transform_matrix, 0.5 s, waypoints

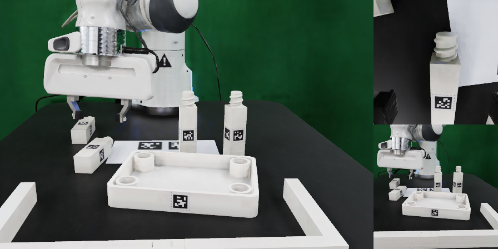R 309 -140 76, 13 -6 -99, 27 96 -2, 66. Camera 1014 -67 261, -95 12 -28, 12 99 1
matrix: -0.953 0.275 0.130 0.309 0.269 0.961 -0.062 -0.140 -0.142 -0.024 -0.990 0.076; gripper: 0.066

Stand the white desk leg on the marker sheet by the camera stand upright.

matrix: -0.956 0.267 0.120 0.311 0.265 0.964 -0.032 -0.138 -0.124 0.001 -0.992 0.020
